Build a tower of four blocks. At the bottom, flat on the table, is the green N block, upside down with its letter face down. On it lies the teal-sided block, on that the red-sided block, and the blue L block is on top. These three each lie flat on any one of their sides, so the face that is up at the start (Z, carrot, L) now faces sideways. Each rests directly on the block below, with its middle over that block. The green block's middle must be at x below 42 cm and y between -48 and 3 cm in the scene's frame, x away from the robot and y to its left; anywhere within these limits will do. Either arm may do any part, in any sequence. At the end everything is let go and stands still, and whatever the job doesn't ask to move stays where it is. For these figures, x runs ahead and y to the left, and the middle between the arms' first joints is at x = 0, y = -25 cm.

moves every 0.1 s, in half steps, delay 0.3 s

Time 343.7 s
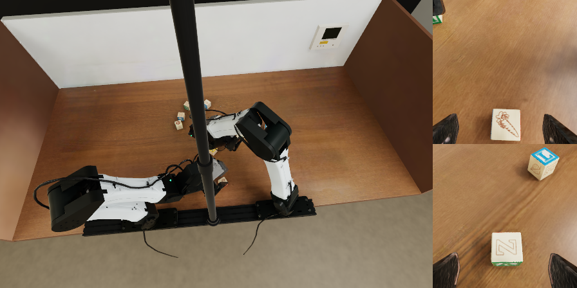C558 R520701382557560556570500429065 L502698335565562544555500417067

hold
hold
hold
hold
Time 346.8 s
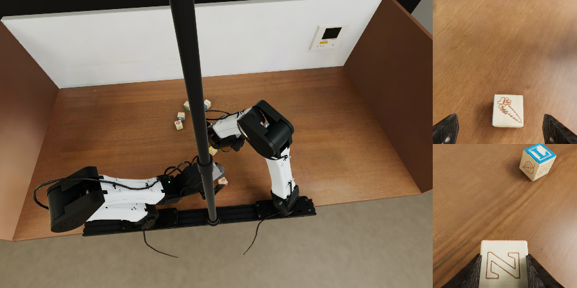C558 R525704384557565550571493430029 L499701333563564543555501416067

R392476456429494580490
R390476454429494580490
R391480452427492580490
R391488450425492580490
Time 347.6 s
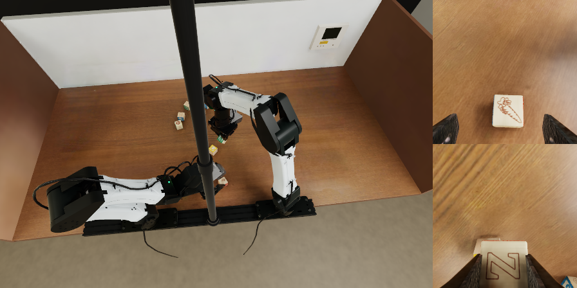C558 R503696376504600496574494433030 L499701333564564543555501416067

R445488483467496550490
R458480492480498535490
R466476496489500525490
R470478498493500520490
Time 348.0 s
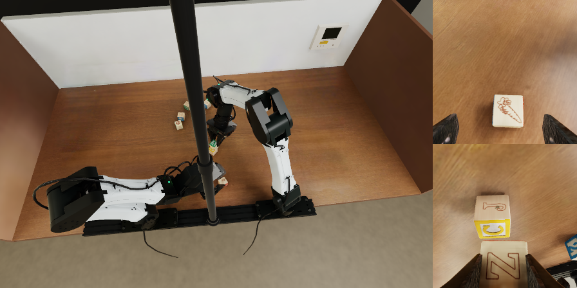C558 R495699370476589461577493437030 L499701333564564543555501416067

R474478501495502516490
R476480501495502514490
R478480503497502512490
R482484501497502510490
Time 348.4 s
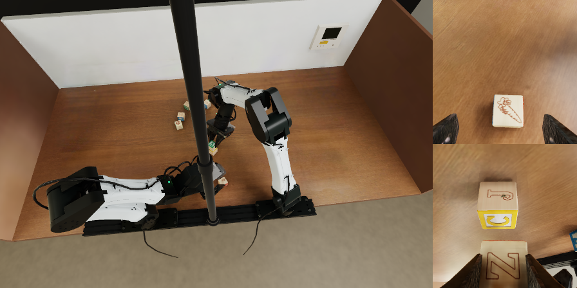C558 R493699369469584456578496438030 L499701333564564543555501416067

R488490499498500506490
R494496498
hold
hold
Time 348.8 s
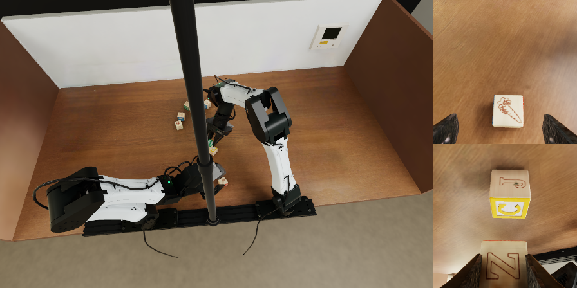C558 R491697369465583456578499437030 L499701333564564543555501416067

hold
hold
hold
R504504502 L502500500
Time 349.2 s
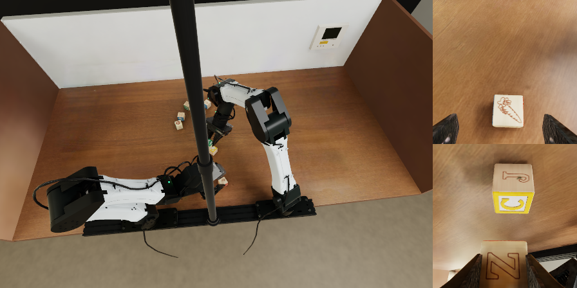C558 R490696369464582455578500437030 L499701333564564543555501416067

R510508505 L502500500
R514514507500502498490
R518520509
R518524507 L508516498500504500500
R514528503500504498490 L514530497
R512528497 L514556497498506506500
R512526493 L516572497496508508500
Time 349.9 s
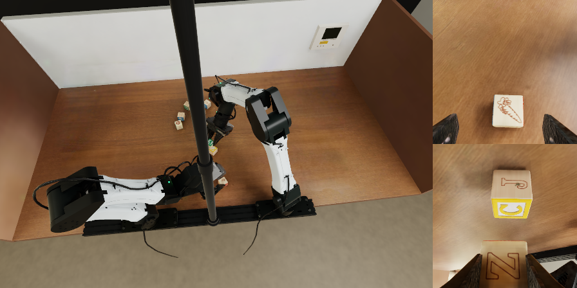C558 R491697370464582455577500437030 L500701334564563543555501416067

R512520493 L512562499496506508500
R512516493 L504552496496506508500
R512516493 L502528496498504504500
R512514495 L500518496
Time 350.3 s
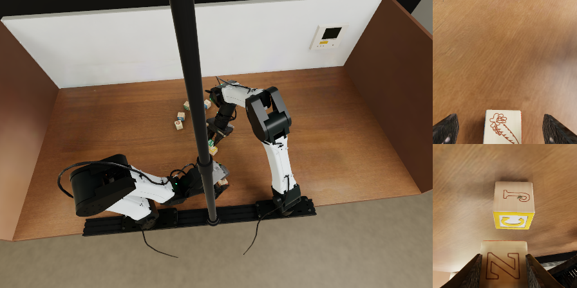C558 R491699371463582456577501436030 L503706335566561543554501416067

R512514495 L498510496
R510510495 L498508496
R506506496 L498508496
L498508496
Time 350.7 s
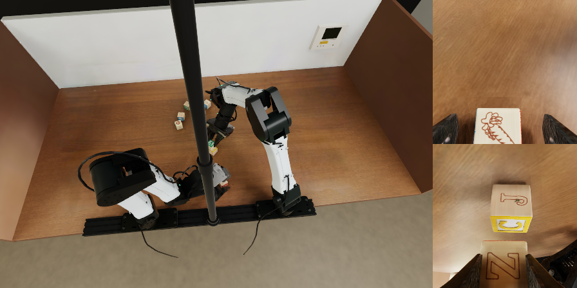C558 R491700371463582456577500436030 L504712335565563541553501415067

L498506496500502502460
L498502498500502502460
L498502500500500502474
L500500500500500500489
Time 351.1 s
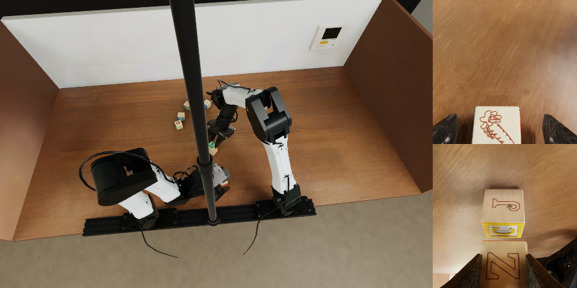C558 R492701370464582455577499436030 L504712334565564541552501415056

L500500500500500500489
L500500500500500500489
R500498502500500500540 L500490500
R500498502500500500540 L500478500
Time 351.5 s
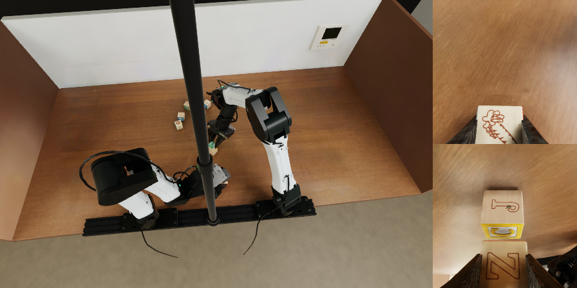C558 R493701370464582455577499436030 L504712334565564540552501414030

R498488502500498500523 L500456504496496500490
R498480502 L505436512492492498490
R498452504506498500500 L512422531480478491490
R498426506510496501500 L521414549473466484490
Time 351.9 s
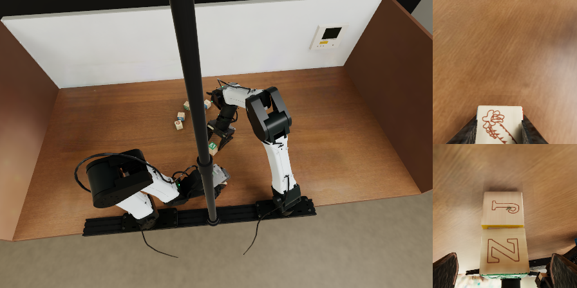C558 R493701370464582455577498436068 L502712333563567539552501414030

R535422522535490492500 L521418557463456484490
R572426538559484485500 L517428555457452486490
R614444546575478476500 L517434553455450483490
R642470546582476467500 L517438553455450483490
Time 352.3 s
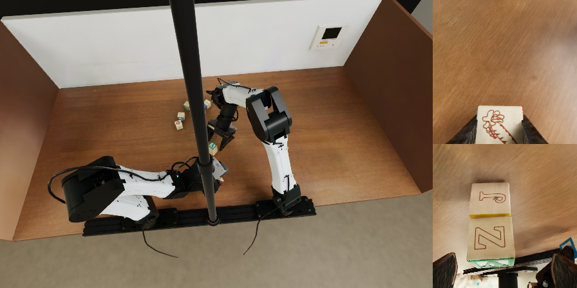C558 R494698369467582454577495436069 L499707335554576535560495420030

R656492545582474459500 L513450549451450487490
R660496543583472453500 L511456547451450489490
R660498543583470451500 L512456545451450489490
R658498543581470448500 L512458545453448489490
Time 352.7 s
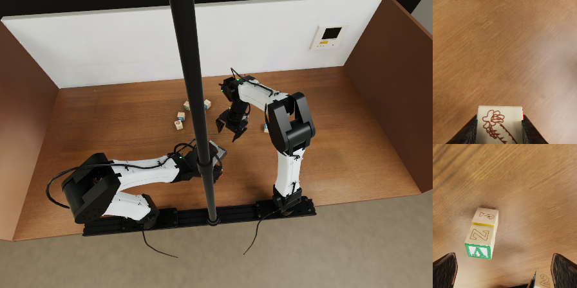C558 R510691375476596486581512443069 L498701342546585528577478441030

R650500538579470446500 L512458545452448491490
R642502532575470444500 L512460545452448491490
R621508525571472442500 L511462547452448491490
R603514520569472442500 L509462547452448493490
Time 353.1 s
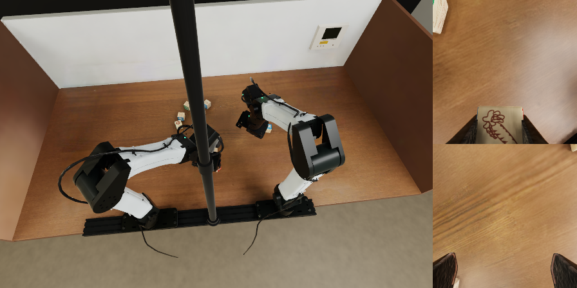C558 R533694384493594533589521459069 L496698346538591513589467470030

R569526512557474447500 L507464546452448493490
R544538506545478450500 L507464548452448493490
R520540501522484461500 L507466550452450495490
R512546493502490472500 L505466552452450495490
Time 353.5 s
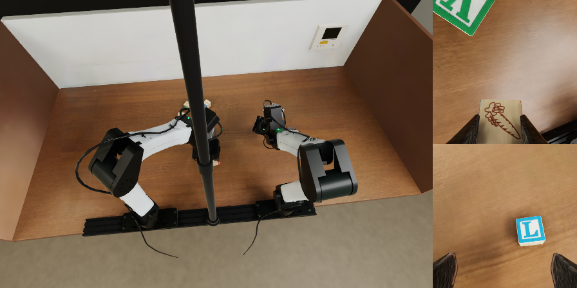C558 R552695392506565576596517478069 L495695351535594496594465503030

R508524494497494482500 L505468556454450495490
R504506500499498488500 L503468558454448495490
R504502500498498492500 L501470562452448497490
L498472564452448497490
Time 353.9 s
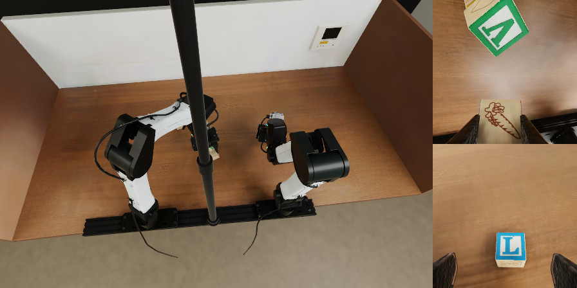C558 R555701393509551586599505487069 L493692357536591479590473534030

L501484560456452498490
L501494554458454498490
L506500536468464498490
L507504524478472499490
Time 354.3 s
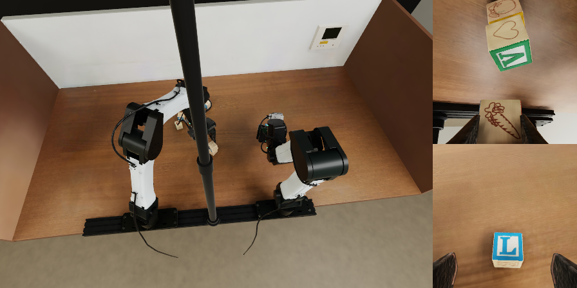C558 R556701393509550586599502488069 L491690365541584464578488561030

L507496516488482499490
L505490514494488498490
L503488516496490498490
L503490514498492498490
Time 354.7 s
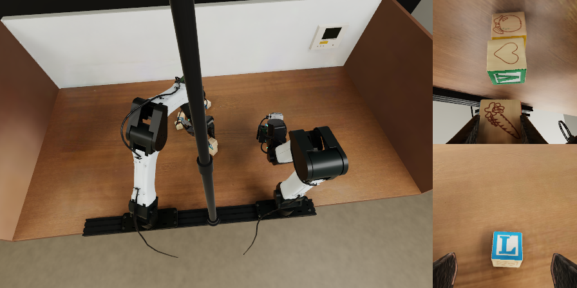C558 R556701393509551586599501489069 L491692368546578458569499573030

L501490514498492500490
L501492514498492500490
L501494512498492500490
L500498508
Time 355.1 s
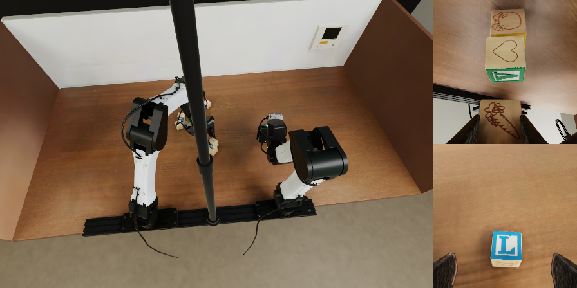C558 R556701393510551586599500489069 L492692369547577457567500574030

L500498504
hold
hold
hold
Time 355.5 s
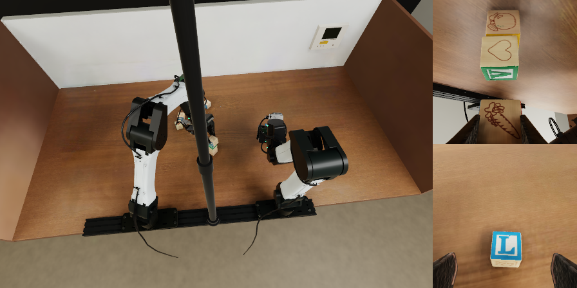C558 R556701393510551586599500489069 L492691370549577459565500576030

hold
R501512510502504500500 L500508500508502508490
R505526520 L498516500513502517490
R506546528498506500500 L496526500517502523490
R506552536498506502500 L492530494519502525490
R506538538502506502500 L491522485513502521490
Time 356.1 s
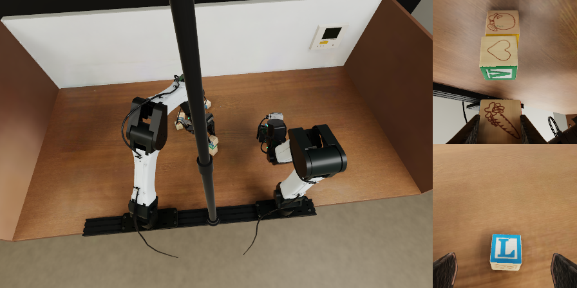C558 R556702394510550586599500488069 L492691371548578460564500577030

R504526532 L491510485509502515490
R501508520 L493496490510502509490
R499498514 L495494490508502506490
R499490512 L497494488508504506490
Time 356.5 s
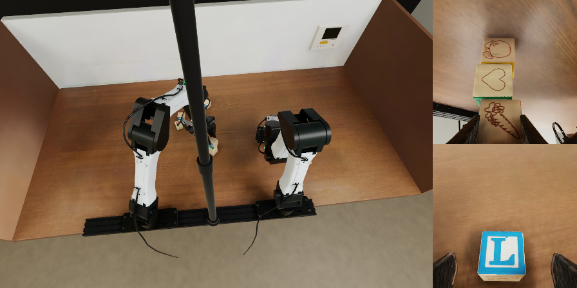C558 R557711398513552585599499486069 L492697372541584464563502577030

R499490512 L497494488508504504490
R499492512 L497494488508504504490
R499492512 L497494488508504504490
R497494510502500502460 L499496490506504504490
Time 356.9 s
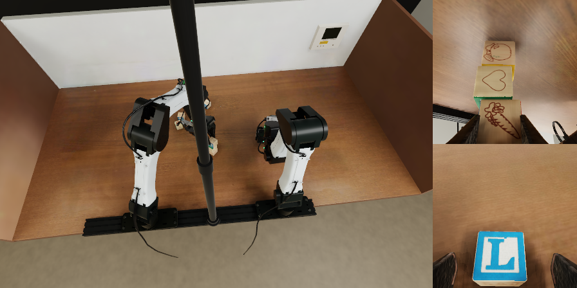C558 R558713399513552585599499485069 L491697372541584465563502578030

R500496504502500502460 L498496496
R500498502500500502471
R498500500500500500489
R498500500500500500490
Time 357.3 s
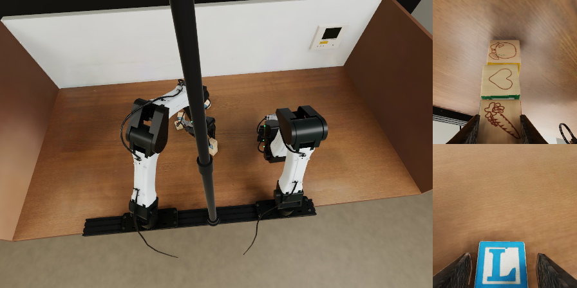C558 R558712400513550585599500485048 L491696371539586466564502577030

R498500500500498500490
hold
R498492500
R498482500
R490458497494500504490 L502498500500500500540
R484434497490502505490 L502498500500500500540
R453414487477508517490 L496490504500500500524
